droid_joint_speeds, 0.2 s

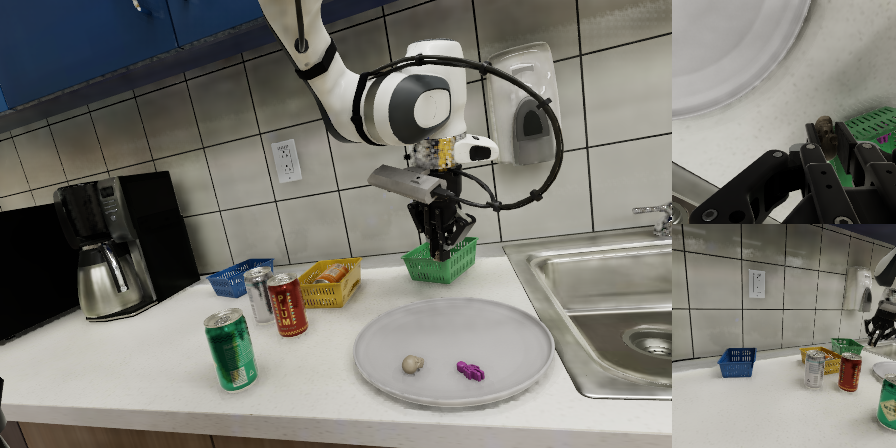R joints -28 21 6 -115 16 145 4, 606 -215 88, 21 12 -97, 63 74 23, 19. Camera -39 -269 287, 92 34 -17, 31 -93 -20

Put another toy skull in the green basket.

[-0.01, 0.50, 0.19, 0.77, 0.11, -0.17, -0.42, 1.00]
